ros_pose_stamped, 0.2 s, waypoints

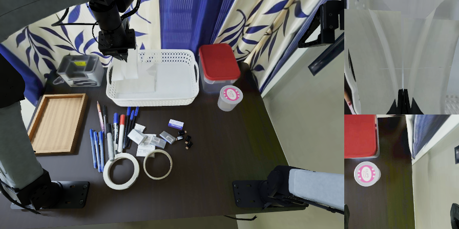R 270 -355 306, 46 1 -89, 1 -100 0, 98. L 402 125 143, 19 2 -98, 11 -99 0, 1. Camera -18 -31 515, 48 -1 -88, 0 -100 0
right_pose: {position: {x: 0.2699, y: -0.3554, z: 0.3058}, orientation: {x: -0.972, y: -0.003, z: -0.237, w: 0.003}}
right_gripper: {position: 0.0982}
left_pose: {position: {x: 0.4024, y: 0.1253, z: 0.1434}, orientation: {x: -0.994, y: -0.055, z: -0.097, w: 0.006}}
left_gripper: {position: 0.0015}

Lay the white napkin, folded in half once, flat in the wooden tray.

left_pose: {position: {x: 0.3895, y: 0.1350, z: 0.1355}, orientation: {x: -0.994, y: -0.051, z: -0.093, w: 0.015}}
left_gripper: {position: 0.0000}
